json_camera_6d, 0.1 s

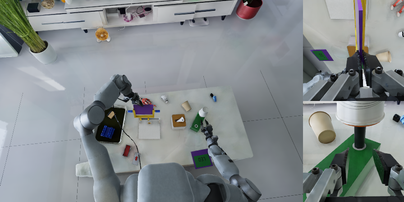R 450 169 1443, -6 -68 73, 100 -6 2, 36. L -68 34 1251, 51 51 70, 0 -81 59, 3. Camera 1474, -1 -42 -91
{"right": {"position": [0.450, 0.169, 1.443], "rotation": [-0.028, -0.734, -0.678, 0.998, -0.061, 0.024], "gripper": 0.036}, "left": {"position": [-0.068, 0.034, 1.251], "rotation": [-0.862, 0.299, 0.408, -0.001, -0.808, 0.590], "gripper": 0.003}}

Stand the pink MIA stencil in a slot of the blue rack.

{"right": {"position": [0.449, 0.169, 1.443], "rotation": [-0.028, -0.735, -0.678, 0.998, -0.060, 0.023], "gripper": 0.036}, "left": {"position": [-0.067, 0.004, 1.213], "rotation": [-0.860, 0.298, 0.413, 0.000, -0.811, 0.585], "gripper": 0.000}}
